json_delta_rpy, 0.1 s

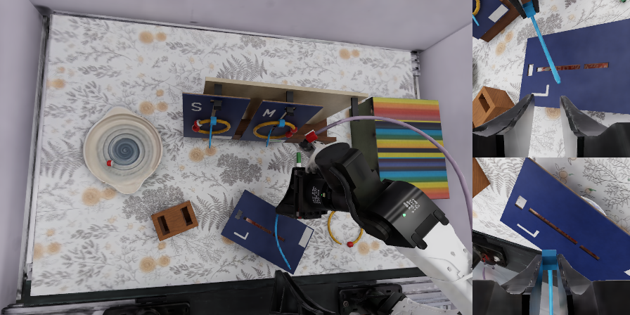R 275 7 152, 5 39 -92, 0 -92 -39, 12. L 133 14 175, 93 -13 -35, -32 -78 -54, 23. Camera 315 218 702, 12 -19 -97, -1 -98 19

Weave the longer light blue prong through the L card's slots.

{"right": {"position": {"x": -0.3, "y": 4.3, "z": 2.3}, "rotation": {"roll": 0.9, "pitch": -3.2, "yaw": 2.1}, "grip": 0.00}, "left": {"position": {"x": 0.7, "y": 1.5, "z": -3.3}, "rotation": {"roll": 2.8, "pitch": 0.4, "yaw": -2.8}, "grip": 0.26}}
